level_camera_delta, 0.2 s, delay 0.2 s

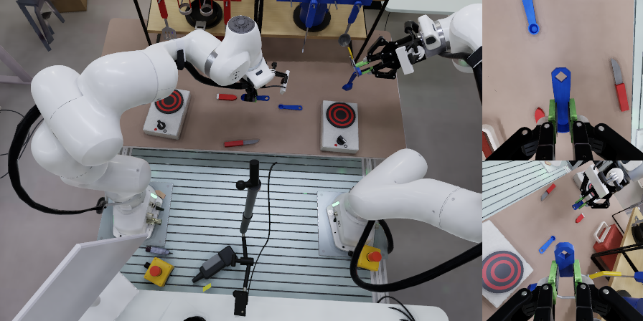R 375 850 635, -85 52 -10, -47 -64 60, 21. L 51 998 626, 14 99 0, -17 2 -98, 17. Camera 1130, 1 93 36, 100 -1 0

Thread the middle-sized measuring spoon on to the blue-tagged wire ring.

R500500500500500500479 L565461528497495484483
